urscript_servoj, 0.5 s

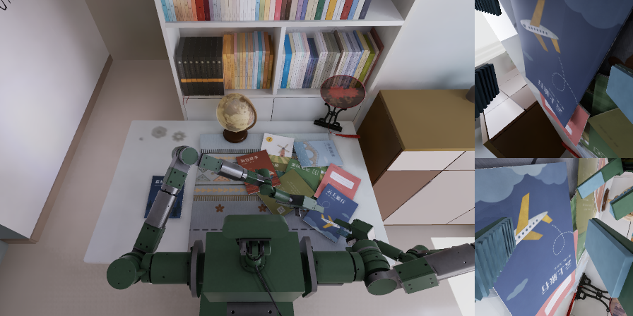R joints 67 30 -127 -139 95 -33 -114, 213 -386 70, 63 57 -53, 40 35 85, 56. L joints -25 112 32 -85 50 -4 -57, 296 -286 75, 0 -77 -63, 43 57 -70, 86. Camera -191 36 1191, 56 1 -83, 0 -100 -1
servoj([1.1632, 0.5215, -2.2210, -2.4343, 1.6536, -0.5714, -1.9839]) # right
rq_move(90) # right
servoj([-0.4356, 1.9546, 0.5610, -1.4849, 0.8723, -0.0639, -0.9939]) # left
rq_move(0) # left

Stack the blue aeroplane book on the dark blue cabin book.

servoj([1.1396, 0.4193, -2.1993, -2.4153, 1.7078, -0.5164, -2.1053]) # right
rq_move(0) # right
servoj([-0.4157, 1.9722, 0.6015, -1.4825, 0.8795, -0.0244, -0.9965]) # left
